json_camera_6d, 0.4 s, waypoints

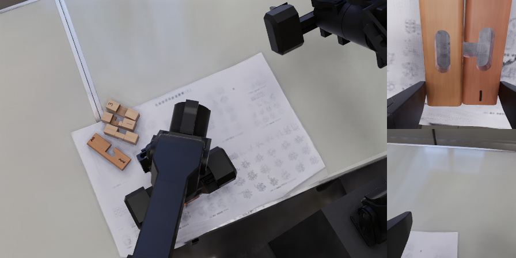R 165 -200 747, -36 -42 84, 88 -45 15, 86. L -21 123 869, -1 35 94, 87 -46 18, 54. Camera 909, 0 -32 -95
{"right": {"position": [0.165, -0.200, 0.747], "rotation": [-0.310, -0.792, -0.526, 0.881, -0.448, 0.155], "gripper": 0.086}, "left": {"position": [-0.021, 0.123, 0.869], "rotation": [-0.492, -0.818, 0.298, 0.871, -0.459, 0.177], "gripper": 0.054}}

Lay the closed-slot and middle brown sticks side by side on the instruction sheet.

{"right": {"position": [0.165, -0.200, 0.747], "rotation": [-0.310, -0.792, -0.526, 0.881, -0.448, 0.155], "gripper": 0.086}, "left": {"position": [-0.013, 0.134, 0.894], "rotation": [-0.473, -0.827, 0.303, 0.881, -0.441, 0.172], "gripper": 0.049}}
